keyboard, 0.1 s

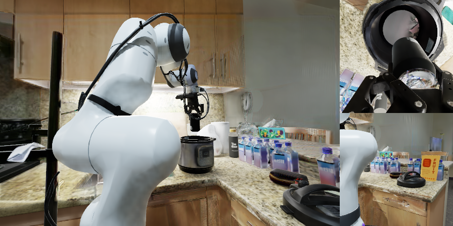R 167 13 913, 12 98 13, -74 0 67, 68. Camera 334, 0 -3 100, 100 2 0

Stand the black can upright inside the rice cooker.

> f3 x40
